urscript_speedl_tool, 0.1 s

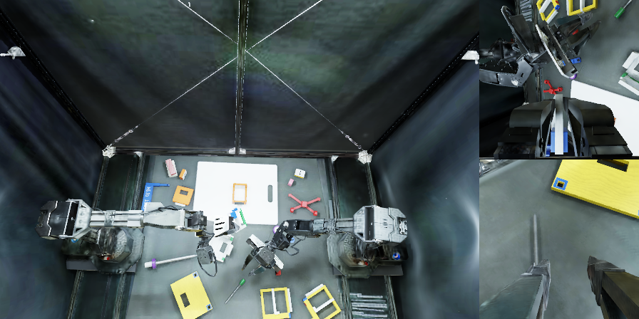R 56 1130 86, -64 47 -60, -72 -12 68, 23. L 10 986 205, 70 71 0, -71 70 0, 9. Camera 1254, 2 91 42, 100 -3 0

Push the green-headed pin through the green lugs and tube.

speedl(in_tool([-0.095, -0.016, 0.158, 0.12, -0.17, 0.17]), a=5) # right
rq_move(161) # right
speedl(in_tool([0.000, 0.000, 0.000, 0.00, 0.00, 0.00]), a=5) # left
rq_move(255) # left
